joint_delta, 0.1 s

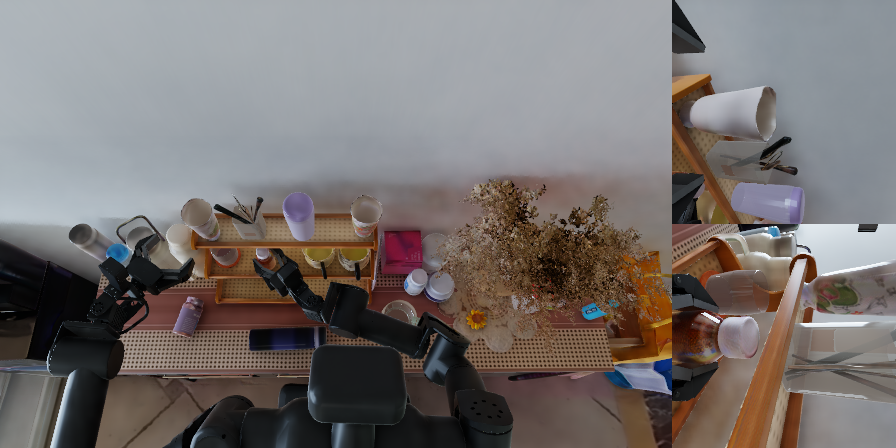R joints -34 -7 69 -100 -39 22 -29, 427 250 213, 67 72 -18, 73 -69 0, 47. L joints 66 54 69 -126 72 14 -29, 391 424 382, 85 -49 -17, -50 -86 -1, 103. Camera 63 24 1302, 40 3 -92, 5 -100 -1

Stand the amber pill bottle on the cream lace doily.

R493494510495487493489454 L500500500500500500500499
